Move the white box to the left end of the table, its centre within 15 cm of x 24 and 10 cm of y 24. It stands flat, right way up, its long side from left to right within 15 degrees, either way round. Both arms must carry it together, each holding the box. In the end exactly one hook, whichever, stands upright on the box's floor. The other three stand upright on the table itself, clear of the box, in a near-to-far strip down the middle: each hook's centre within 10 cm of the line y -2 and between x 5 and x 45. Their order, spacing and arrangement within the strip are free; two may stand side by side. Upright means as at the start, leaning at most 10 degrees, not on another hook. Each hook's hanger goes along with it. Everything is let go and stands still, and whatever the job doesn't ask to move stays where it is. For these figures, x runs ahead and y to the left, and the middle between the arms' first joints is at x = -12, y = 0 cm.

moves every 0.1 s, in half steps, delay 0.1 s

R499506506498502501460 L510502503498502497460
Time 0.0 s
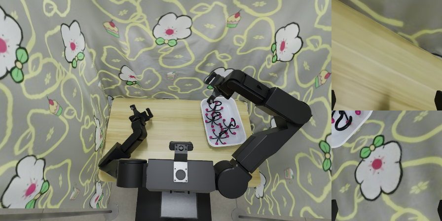C562 R569705398503581559420466550099e626659332 L461781398504561579589462526099e412772313

R496510511496504501460 L520506507496502495460
R497526522493510500460e473476511 L547510515492504489460
R495538534488516501481e457470520 L567516522488508484480
R502522526492512496500 L553516517490506490500
R500514530496514501500 L549520515487506490500
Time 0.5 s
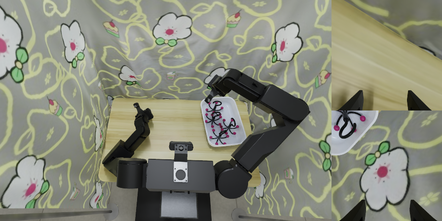C562 R569712402507585553424470557044e621657336 L471782400513565575586455524044e418774318

R504524535494518502500 L559522518485508487500
R502534536490518500500e457482526 L570520522485508484500
R508542534488518504500e461488525 L573514517483512488500
R520544530488520501500 L570512512480514490500
R519530525492518503500 L557506512485512494500
